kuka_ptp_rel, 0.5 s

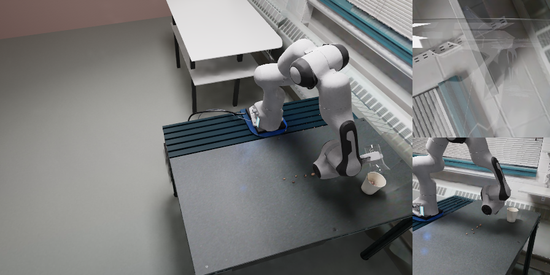R joints -9 35 20 -130 98 101 -6, 456 294 163, 4 100 4, -40 5 -91, 65. Camera 973 -642 1151, -64 17 -75, 26 96 0

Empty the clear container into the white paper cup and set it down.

PTP_REL {A1 -1.30, A2 -0.78, A3 -4.51, A4 1.20, A5 -5.58, A6 0.13, A7 -40.10}
GRIP(61.3)
